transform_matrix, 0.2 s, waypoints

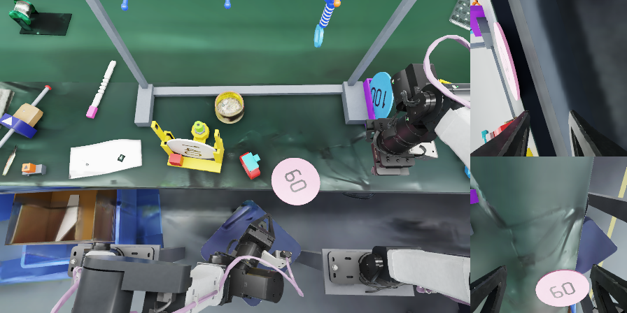R 252 -309 114, -2 -1 -100, -100 -2 2, 75. L 104 -63 -4, 76 -42 -50, -41 29 -86, 35. Camera 55 3 715, 30 2 -95, 2 -100 -2
right matrix: 0.025 -1.000 -0.018 0.252 -1.000 -0.025 -0.012 -0.309 0.011 0.018 -1.000 0.114; gripper: 0.075
left matrix: -0.507 -0.409 0.759 0.104 -0.860 0.293 -0.418 -0.063 -0.051 -0.865 -0.500 -0.004; gripper: 0.035

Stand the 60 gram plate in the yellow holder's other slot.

right matrix: 0.025 -1.000 0.000 0.258 -1.000 -0.025 -0.011 -0.311 0.011 0.000 -1.000 0.120; gripper: 0.076
left matrix: -0.499 -0.326 0.803 0.114 -0.867 0.185 -0.463 -0.100 0.002 -0.927 -0.375 0.006; gripper: 0.036
